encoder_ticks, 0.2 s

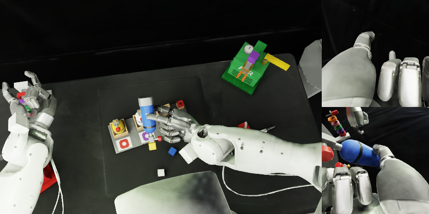R joints 69 -47 -6 103 8 -16 13, 436 14 189, 17 95 28, -52 -16 84, 39, tips -55 -71 200, -52 -120 200, -27 -76 100, -7 -79 93, 14 -82 85. L joints 29 -50 65 95 90 -5 10, 588 363 263, 82 39 41, 54 -77 -34, 54, tips -52 64 198, -50 128 198, -26 77 98, -6 78 94, 16 80 88. Camera 170 25 1028, 32 -6 -94, -18 -98 0
2833,1516,1980,3216,2134,1868,2193,39,-55,-71,200,-52,-120,200,-27,-76,100,-7,-79,93,14,-82,85,2378,1476,2791,3129,3070,1986,2165,54,-52,64,198,-50,128,198,-26,77,98,-6,78,94,16,80,88

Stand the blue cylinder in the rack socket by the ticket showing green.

2833,1516,1980,3216,2134,1869,2193,0,-55,-71,200,-52,-120,200,-27,-76,100,-7,-79,93,14,-82,85,2378,1476,2791,3129,3070,1986,2165,57,-52,64,198,-50,128,198,-26,77,99,-6,78,94,16,80,88
